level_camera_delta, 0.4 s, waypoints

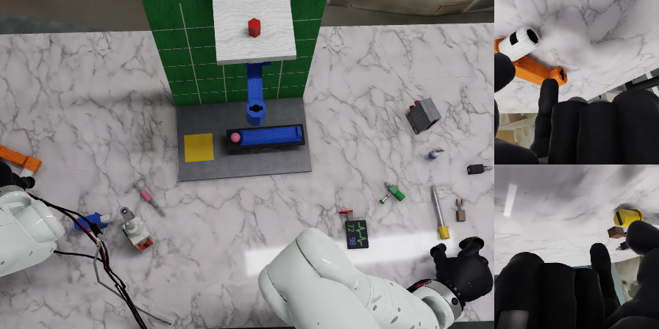R 424 1079 151, -7 67 74, -100 -1 -9, 27, tips -16 -139 197, -5 -168 191, -30 -137 94, -13 -136 82, 2 -128 80. L -497 1063 291, 12 94 31, -93 0 36, 35, tips -37 145 187, -26 179 184, -29 139 85, -18 136 76, 1 130 70. Camera 1124, 0 96 29, 100 0 0

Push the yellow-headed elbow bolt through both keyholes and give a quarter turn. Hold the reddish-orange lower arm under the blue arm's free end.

R498516515499499499504t500500500i500500500 L503522508500501500504t500500500i500500500
